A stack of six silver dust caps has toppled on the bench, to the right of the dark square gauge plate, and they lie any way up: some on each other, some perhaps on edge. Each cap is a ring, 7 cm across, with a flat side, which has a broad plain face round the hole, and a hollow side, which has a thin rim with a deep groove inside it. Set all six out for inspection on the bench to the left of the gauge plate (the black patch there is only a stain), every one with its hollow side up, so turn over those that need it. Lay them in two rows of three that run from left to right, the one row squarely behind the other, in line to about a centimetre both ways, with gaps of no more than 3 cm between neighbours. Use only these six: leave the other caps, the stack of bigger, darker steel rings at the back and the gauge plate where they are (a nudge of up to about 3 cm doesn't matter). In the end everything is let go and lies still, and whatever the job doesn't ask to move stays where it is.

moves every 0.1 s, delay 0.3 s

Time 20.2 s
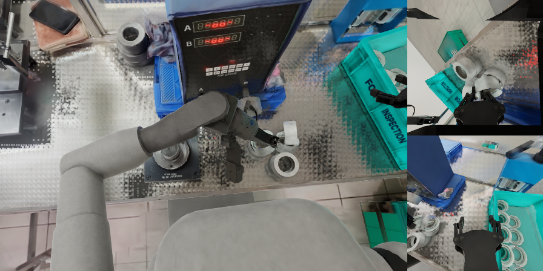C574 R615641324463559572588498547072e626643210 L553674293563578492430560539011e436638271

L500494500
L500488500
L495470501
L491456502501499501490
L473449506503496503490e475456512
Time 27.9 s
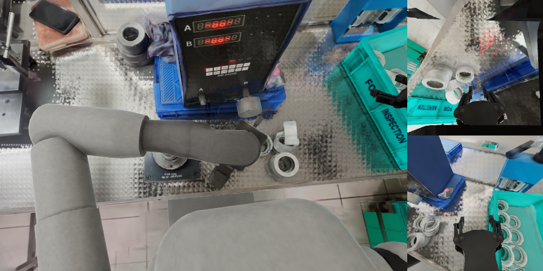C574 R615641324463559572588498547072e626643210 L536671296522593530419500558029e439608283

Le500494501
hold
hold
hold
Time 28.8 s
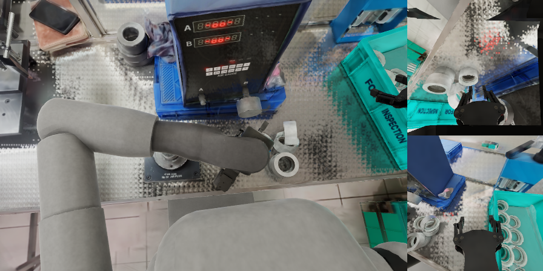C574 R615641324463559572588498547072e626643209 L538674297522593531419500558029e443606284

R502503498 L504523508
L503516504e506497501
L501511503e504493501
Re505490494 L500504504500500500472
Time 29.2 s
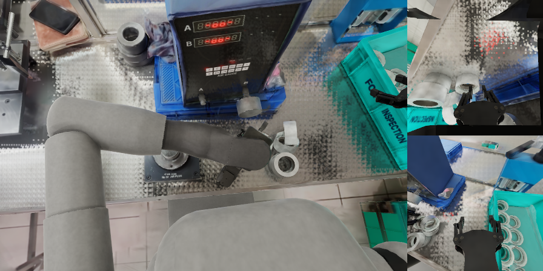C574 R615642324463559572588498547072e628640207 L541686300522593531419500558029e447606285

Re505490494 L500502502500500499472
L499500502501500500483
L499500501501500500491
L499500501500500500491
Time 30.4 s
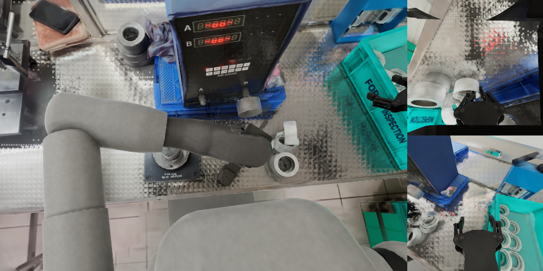C574 R612642322458554573582487556072e627638202 L540682301522593529419500559010e446601285

R475517482515476488460 L461441506506513493491
R474515483516476488468 L450451508506512494491
R473514483516476489487e506487494 L445457507506512494491
R473514484517476489500e511482496 L439467508504509495491e434521446
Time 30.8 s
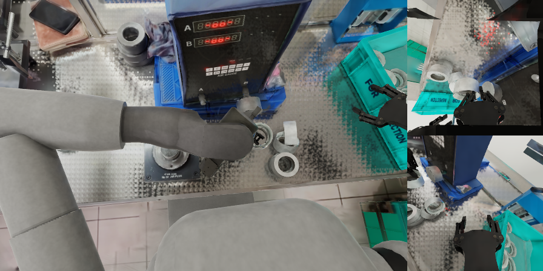C574 R601647315440545566549456575042e625636195 L529656302534589531431501573010e427588276

R473518483516476488500 L436473507503507495491e443528442
R473518484516476488500 L435482506502505496491
R472516485516476488500e509495510 L433487506501503497491
R473516487515478490500e509495510 L432493506
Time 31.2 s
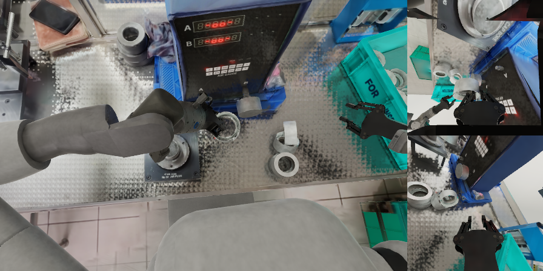C574 R591652308427540555518433572030e626634195 L509643303543585530443500582010e405590258

R474518488513480491500 L428497506e478502438
R480515495508488495500 L422502506499496500491e483500439
R485511500504494498500 L419506506498494501491e488501444
R492506501 L425512506498492502491
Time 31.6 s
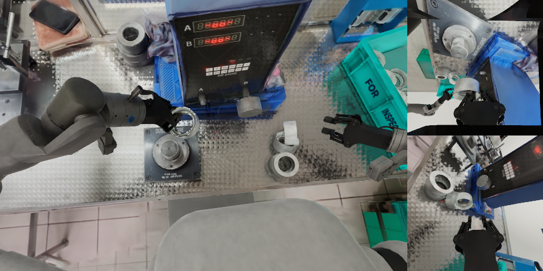C574 R581659302418543539483418555030e628633198 L484639305547583529448500585011e392598236

R497500501 L433514506498492503491
L435520505497490503491
L436524505496488503491
L439533503495487504491
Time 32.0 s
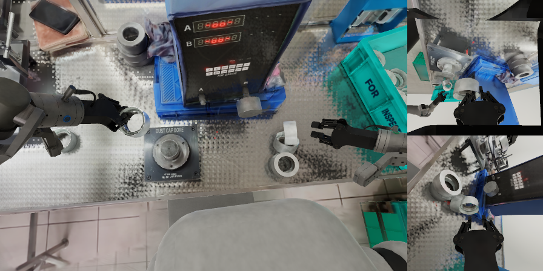C574 R576664301417544534476416548030e628636200 L454643306543585531442500581011e388599216

L441537503495487505491
L447545502495488505491
L451549501495488504491
L466550499495490503491
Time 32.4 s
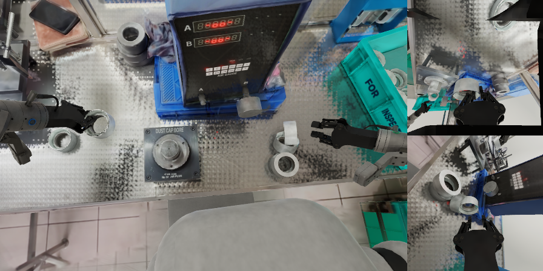C574 R576663301417544534476416548030e628636201 L428654307533589532430500571011e388600208

L476548499496493502491
L490535498498497500490
L495523498
L500510500
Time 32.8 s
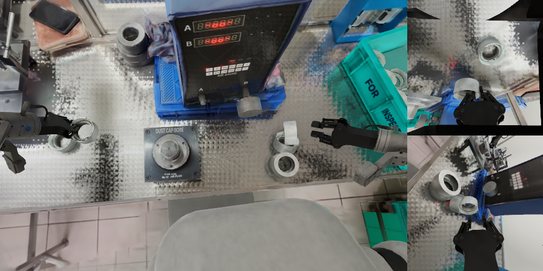C574 R576663301417543534476416548030e628636201 L410675307522592531419500559011e388600208

L501504500
hold
hold
hold
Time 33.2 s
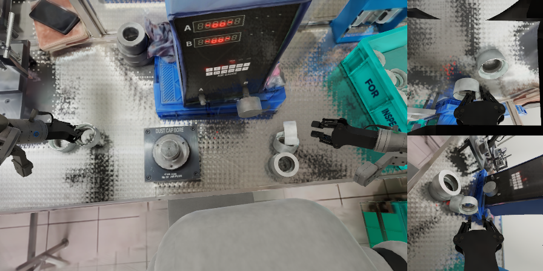C574 R576663301417543534476416548030e628636201 L409681307522593530418500558011e388600209

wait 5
R494503502 L499504500499500501490
R488505503 L499509500
R477508507 L498514499498500501490
R470510510500501501500 L498517499
R472508509 L499514499
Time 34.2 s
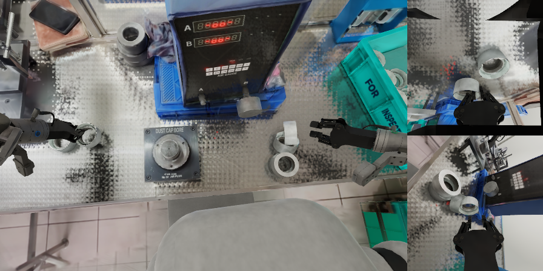C574 R574665302417544534476416548030e627638201 L409682307521593530419500558011e388600210

R478505507 L499510498
R485503505 L499505499
R489502504 L499502499
R495501503501500500471 L499501500500500500514
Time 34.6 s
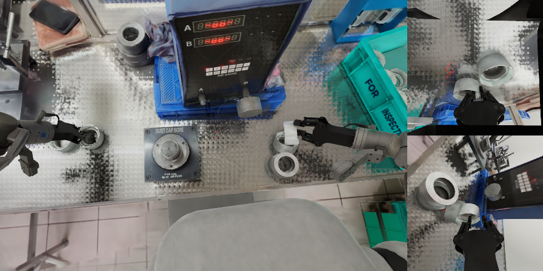C574 R564669305417543535477416549030e623643203 L409687307521593529419501558011e388601211

R498499502501500500471 L499501500500500500513
R499499501501500500482 L498501499499500500510
R500500500500500500489 L498501499
R500500500500500500489
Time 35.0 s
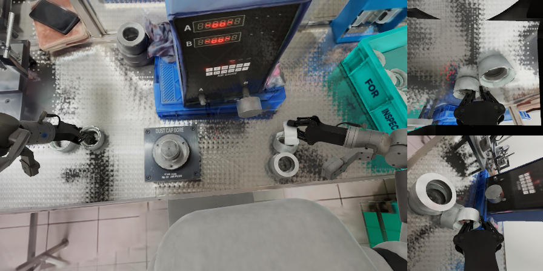C574 R562669306417543535477415548012e622645204 L409687307521593529419500558021e388601212

R500500500500500500489
hold
R499494499 L499495499
R497487499 L499490498
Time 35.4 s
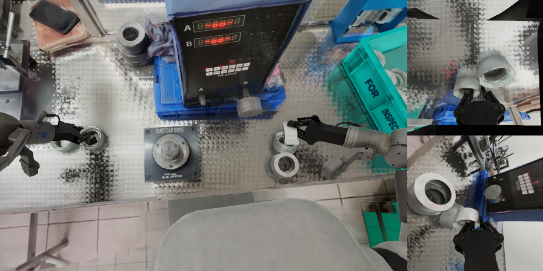C574 R562669306417542535477415548012e622645204 L409688307522593528419501558022e388601212

R484473497500495500490 L498476497501500500506
R473465494499491499490 L496466495501500500506
R455464489498481496490 L496459495501499500505
R443467486497473494490 L497458494
R439475486497470489490 L498468496
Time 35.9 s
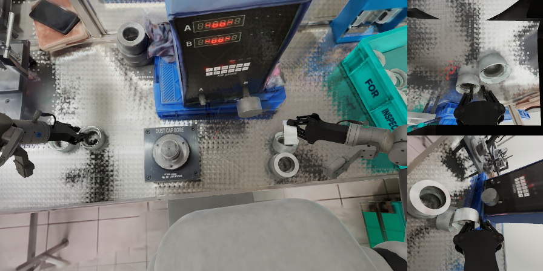C574 R558663304416543532475416549012e626642208 L408682305521594527419501559025e388600209

R441483488497470485490e504478601 L499479498
R442491490498473478490e476501605 L500491499
R436493490499474472490e461489618 L500496500
R436498489504481465490e459462618
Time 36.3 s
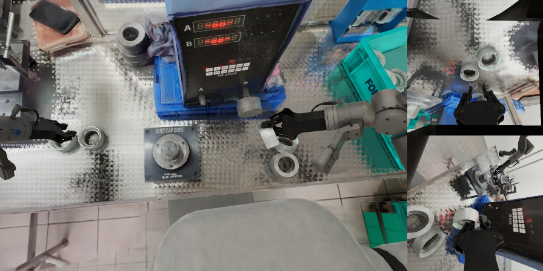C574 R538653298415553500452423542012e635631233 L407668303521594528419501558028e388600205

R442506489509487458490e453432617
R458514492514497454490e451416603
R472521496519505452490e443402590
R490525502523512454490e438397572
